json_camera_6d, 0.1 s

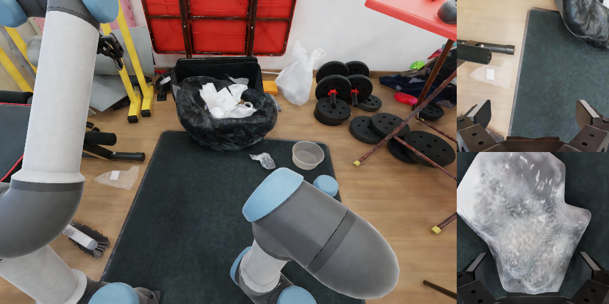R 326 295 966, -1 64 77, 56 64 -53, 85. L -365 -248 657, 2 50 87, 100 -6 1, 85. Camera 953, 1 -64 -77
{"right": {"position": [0.326, 0.295, 0.966], "rotation": [0.831, -0.424, 0.360, 0.556, 0.640, -0.530], "gripper": 0.085}, "left": {"position": [-0.365, -0.248, 0.657], "rotation": [-0.055, -0.867, 0.496, 0.998, -0.056, 0.013], "gripper": 0.085}}

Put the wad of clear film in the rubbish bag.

{"right": {"position": [0.325, 0.295, 0.966], "rotation": [0.831, -0.423, 0.361, 0.556, 0.640, -0.530], "gripper": 0.082}, "left": {"position": [-0.365, -0.248, 0.657], "rotation": [-0.056, -0.867, 0.496, 0.998, -0.058, 0.013], "gripper": 0.085}}
